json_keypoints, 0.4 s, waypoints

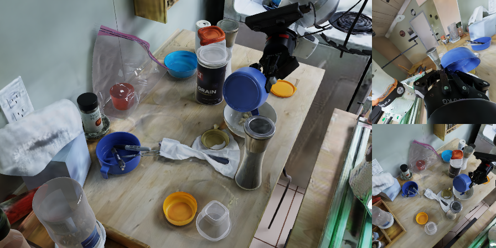R 315 -27 163, -12 97 -18, 86 1 -51, 5. Camera 163 650 713, 34 -62 -71, -87 -49 1
{"arm": {"points": [330.4, -144.0, 184.9, 304.7, -27.2, 169.1, 326.1, -26.8, 156.5]}}

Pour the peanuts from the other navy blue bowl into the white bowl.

{"arm": {"points": [369.9, -100.7, 224.4, 337.9, -1.2, 164.7, 356.4, -1.8, 157.1]}}
